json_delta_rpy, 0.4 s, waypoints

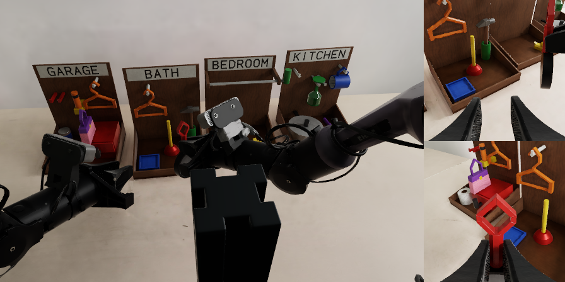R 333 6 170, 62 71 -32, 72 -68 -14, 11. L 281 131 161, 80 -51 -32, -51 -86 9, 25. Camera -132 -8 579, 76 -5 -65, -7 -100 0

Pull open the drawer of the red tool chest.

{"right": {"position": {"x": 21.2, "y": -43.8, "z": 4.7}, "rotation": {"roll": 0.9, "pitch": -1.5, "yaw": -6.6}, "grip": 0.00}, "left": {"position": {"x": -2.3, "y": 125.3, "z": 17.9}, "rotation": {"roll": 4.0, "pitch": -0.9, "yaw": 21.8}}}
